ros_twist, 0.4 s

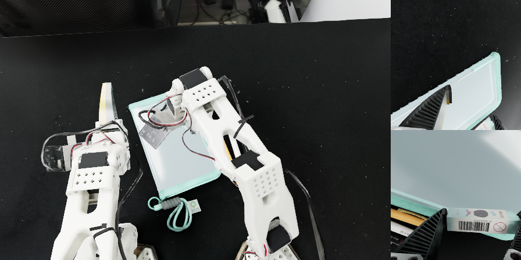R 238 21 53, 7 4 -100, 67 74 8, 58. L 199 132 70, 56 2 -83, 82 10 56, 114. Camera -17 13 532, 45 -2 -89, -1 -100 1

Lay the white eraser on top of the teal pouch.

right_twist: {linear: {x: 0.002, y: 0.012, z: -0.041}, angular: {x: -0.03, y: 0.05, z: 0.09}}
right_gripper: {position: 0.047}
left_twist: {linear: {x: 0.000, y: 0.000, z: 0.000}, angular: {x: 0.00, y: 0.00, z: 0.00}}
left_gripper: {position: 0.114}
